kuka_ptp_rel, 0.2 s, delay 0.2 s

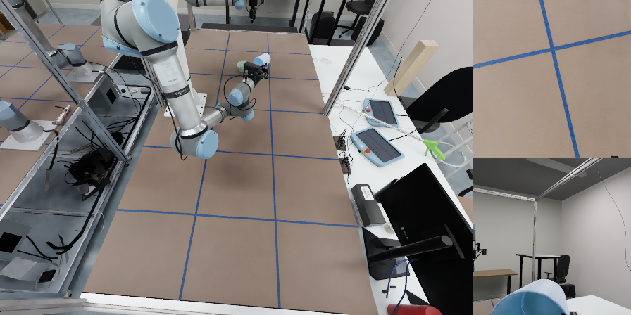R joints 32 -60 84 19 82 20, 509 -46 360, 50 87 8, 87 -50 1, 6. L joints -93 -81 -99 -95 -138 10, 442 828 243, 7 -4 -100, -21 -98 3, 88. Camera 403 -1129 998, -2 57 -82, 100 6 1

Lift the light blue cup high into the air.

R: GRIP(0.0)
L: PTP_REL {A1 0.42, A2 -0.50, A3 0.30, A4 -0.07, A5 -0.79, A6 0.04}
